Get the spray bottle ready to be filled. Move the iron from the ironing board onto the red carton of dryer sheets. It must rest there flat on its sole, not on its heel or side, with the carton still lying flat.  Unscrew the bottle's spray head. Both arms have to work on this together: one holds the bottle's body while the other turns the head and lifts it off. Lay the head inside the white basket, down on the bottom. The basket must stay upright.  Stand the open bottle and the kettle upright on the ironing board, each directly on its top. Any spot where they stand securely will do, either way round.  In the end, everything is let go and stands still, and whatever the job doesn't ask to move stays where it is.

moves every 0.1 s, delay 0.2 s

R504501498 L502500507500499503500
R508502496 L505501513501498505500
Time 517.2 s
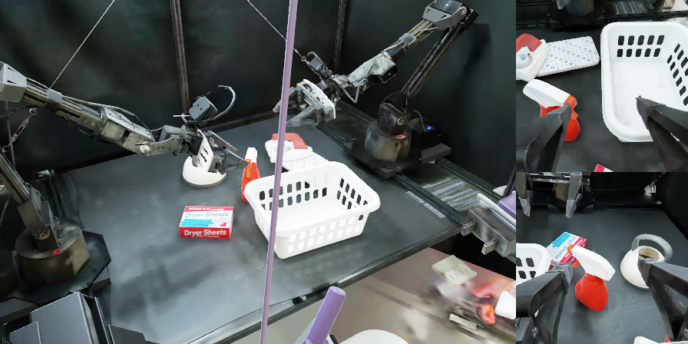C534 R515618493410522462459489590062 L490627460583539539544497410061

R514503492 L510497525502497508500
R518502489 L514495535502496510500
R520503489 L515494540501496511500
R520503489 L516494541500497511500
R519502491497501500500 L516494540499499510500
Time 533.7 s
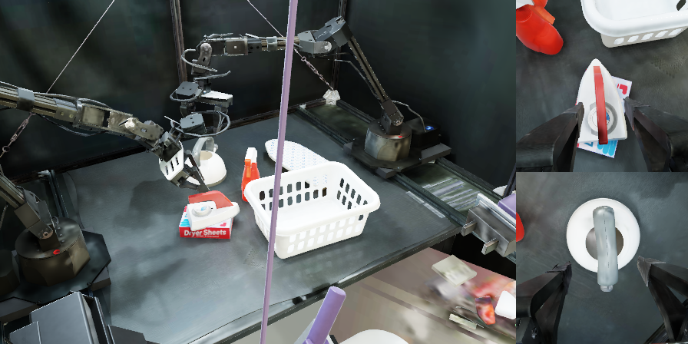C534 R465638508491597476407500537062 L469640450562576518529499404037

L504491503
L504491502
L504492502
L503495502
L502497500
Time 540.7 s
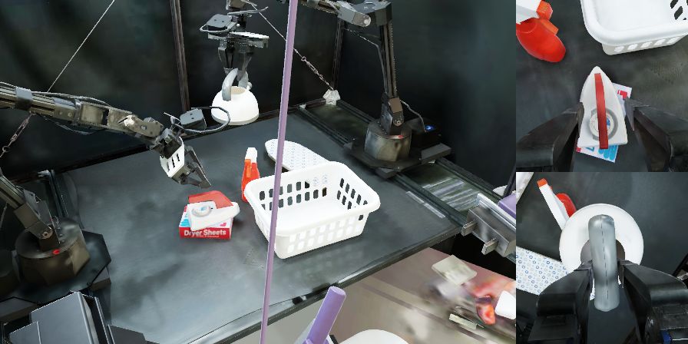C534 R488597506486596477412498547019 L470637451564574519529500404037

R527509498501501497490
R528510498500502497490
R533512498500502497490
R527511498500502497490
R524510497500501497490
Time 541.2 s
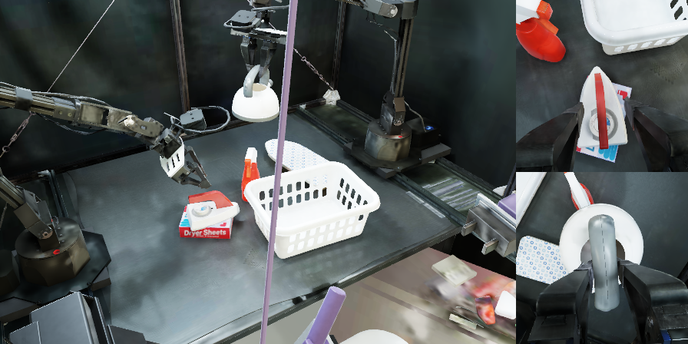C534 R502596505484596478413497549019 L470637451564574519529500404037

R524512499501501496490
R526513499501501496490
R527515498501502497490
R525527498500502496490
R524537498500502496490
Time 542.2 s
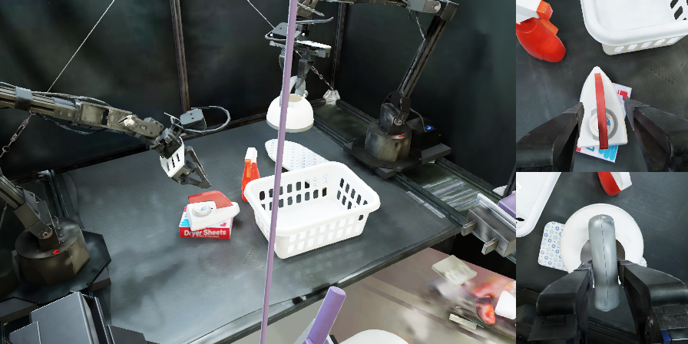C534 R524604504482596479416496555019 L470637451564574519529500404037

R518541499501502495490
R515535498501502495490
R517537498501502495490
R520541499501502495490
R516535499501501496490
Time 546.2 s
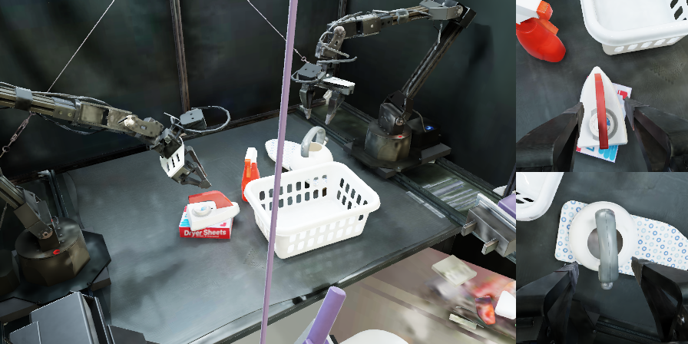C534 R541626503484597480419499559049 L470637451564574519529500404037

R493500497501498499500 L500501506502498499500
R486501494502496499500 L500502512503495498500
R476502489504492498509 L499505521507490496505
R470503485505489497509 L498509527508487494505
R465503482506487497508 L498511532510486493506
R465503482506487497500 L497512533510486493500
R464503482506487497500 L497512535510486492506
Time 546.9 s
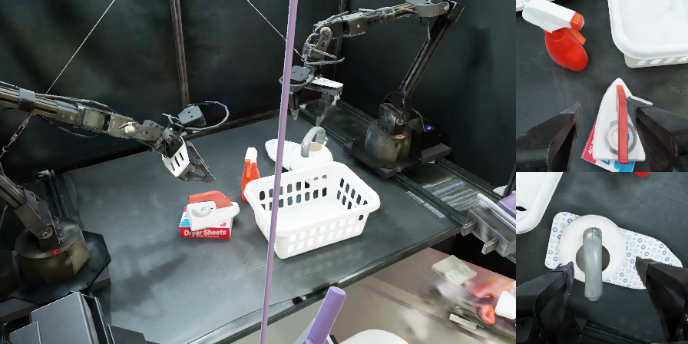C534 R532626500487598483415498553058 L471637459566567534541505409042

R464503483506487497500 L496512536510486491505
R464502483506487497500 L495511537509487490507
R465502482506487498500 L495511536509488489500
R466505482506486498500 L496511536508490488506
R470507484505487498500 L496510532507492488500
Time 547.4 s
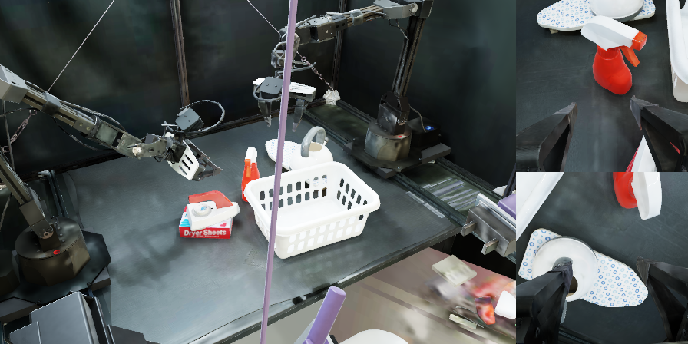C534 R515626493494599490407498537060 L472641474567550556560509420051

R480506489504491498500 L496508522505495492500
R484506491503493498500 L496507517503496494500
R485506492503493499500 L497506515502497494500
R486507492503493499500 L497505515502497493500
R489505492502493499500 L497503515503497493500
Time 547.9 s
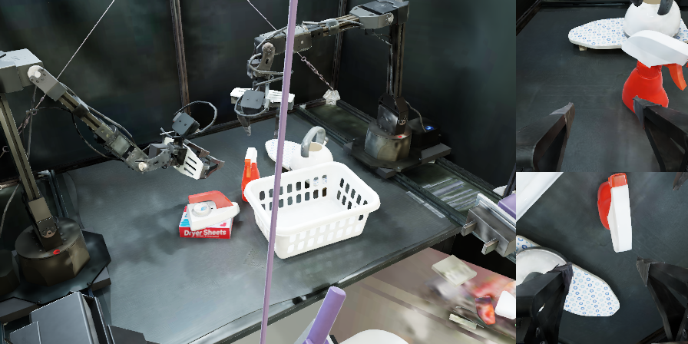C534 R504629488498600496403499524060 L472644486567535566569505428055

R492504493502494499500 L499501512503498494500
R494502495501495500500 L499500510502499496506
R494501495501496500500 L499500509502499496506
R495501495501496500500 L499500509501499496500
R495501495502496500500 L499500508501498496500
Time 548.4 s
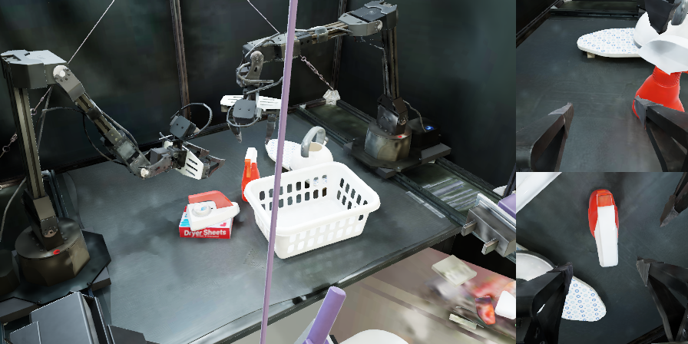C534 R498632485499600498401500517060 L472646491567528569571501430059

R496501495501496499500 L499499508502499496500
R498499497501497500500 L498499505501499497500
R500498498 L498499503
R501497499 L498499501
R501497498
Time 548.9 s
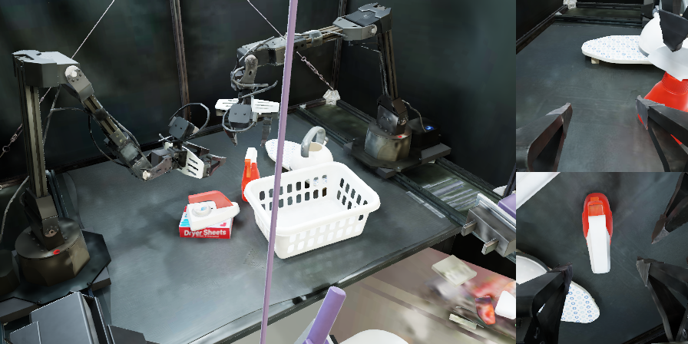C534 R496633484500600500401500515060 L472647494567524570572499431060

R502498498 L499498500
R502498498
R502498498
R501498500
R501498500
R501498500
hold
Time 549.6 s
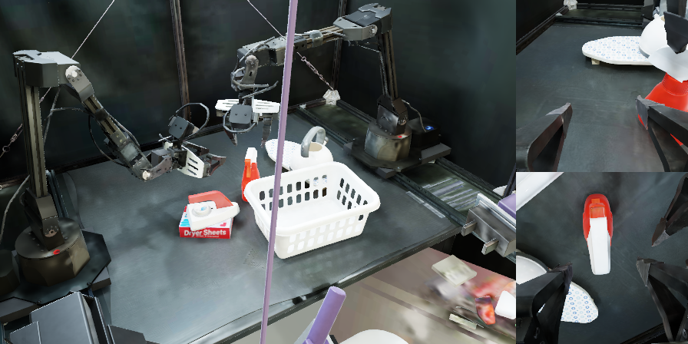C534 R496633484500600500401500513060 L472646494567523570572498431060

hold
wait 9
R500506500
R500513500
R500523500500499500492
R500531500500499500492
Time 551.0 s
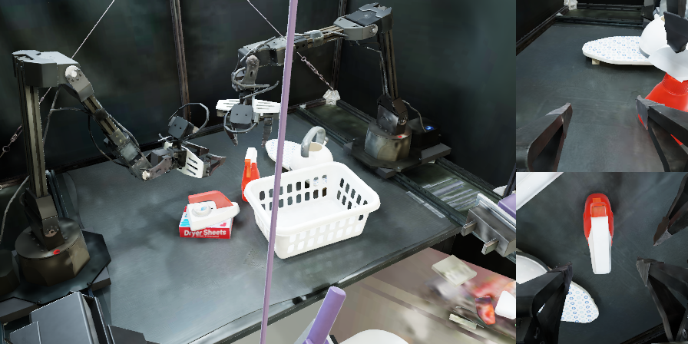C534 R496634484500600500401500513060 L472646494567523570572498431060

R500530500500500499494
R500526500
R500519500
R500514500
R500510500
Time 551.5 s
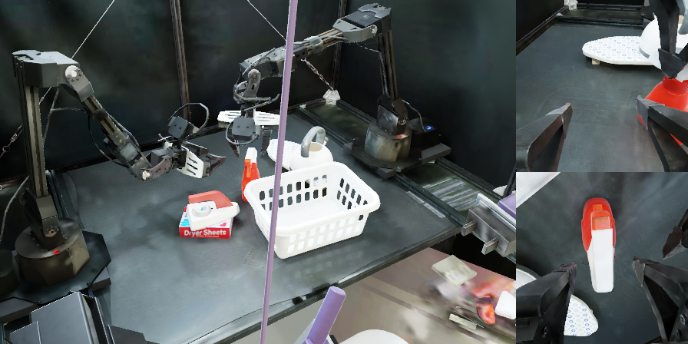C534 R496642484498600500401498513052 L472646494567523570572498431060

R501510500
R501510500
R501509500
R500507500500500498460
R500503500500500499460
R500501500500500500461
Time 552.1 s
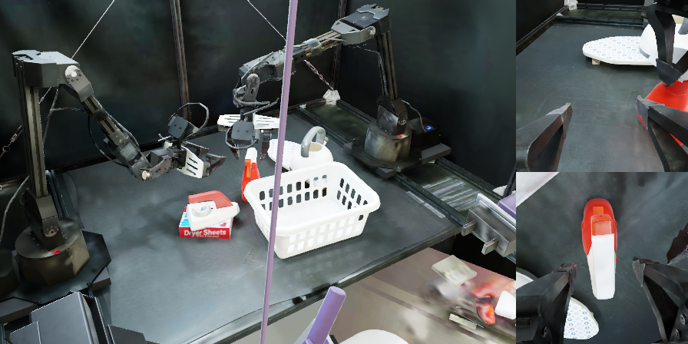C534 R496644484499600500401499513046 L472646494567523570572498431060

R499501501500500500474
R499500501500500500474
R499501501500500500474
R499494501
R499487501
R496480506500504500490
R492474510500508501490
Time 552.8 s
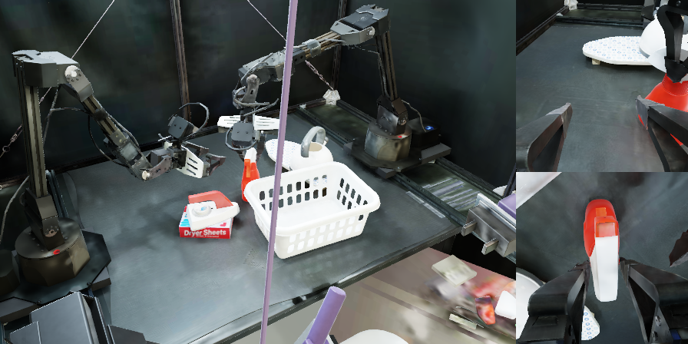C534 R497644484501600500401501513027 L472646494567523570572498431060

R489476517500514502490
R485478523499519502490
R484480527499521503490
R483480527499522503490
R484481526500521502490
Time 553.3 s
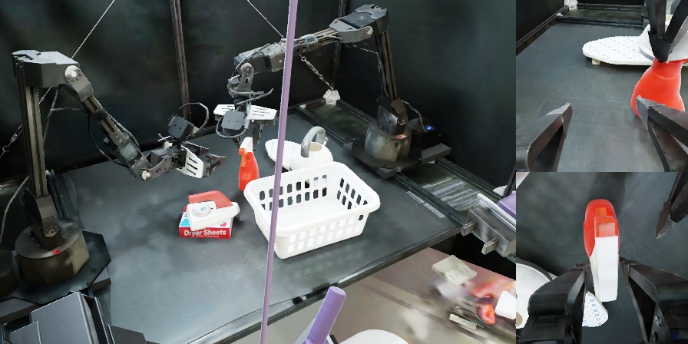C534 R495638489502600501404502529027 L472646494567523570572498431060

R485482523500519502490
R489487517500514501490
R490490515500512501490
R491491514500511501490
R491492513500510501490
